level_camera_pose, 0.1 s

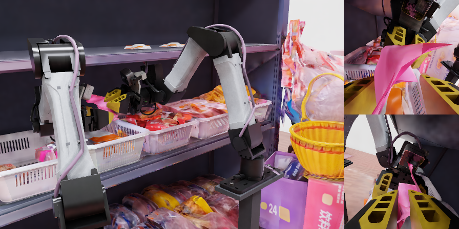R -190 214 986, -75 2 -66, -63 -34 70, 14. L -203 249 981, 78 3 62, 62 -8 -78, 59. Camera 412, 0 25 97, 100 0 0
R452553497425502434437466570014 L449562495578503562562492422059

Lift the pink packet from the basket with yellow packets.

R452553497425502434437466570013 L450562497578504563563491423054
